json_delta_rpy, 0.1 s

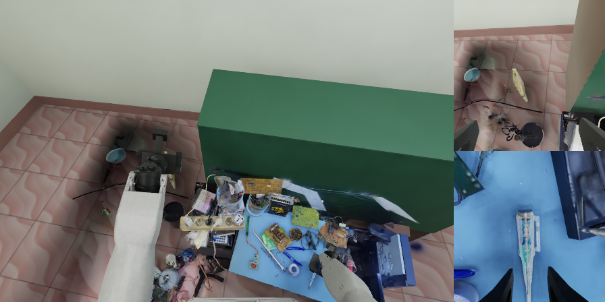R 290 -336 44, 4 -12 -99, -56 -83 8, 31. L 591 282 502, 78 7 -62, -3 -99 -16, 89. Base. Camera 158 59 1149, 57 1 -82, 0 -100 -1

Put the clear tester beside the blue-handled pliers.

{"right": {"position": {"x": -0.1, "y": 0.5, "z": -2.4}, "rotation": {"roll": -0.1, "pitch": -0.1, "yaw": 0.2}}}
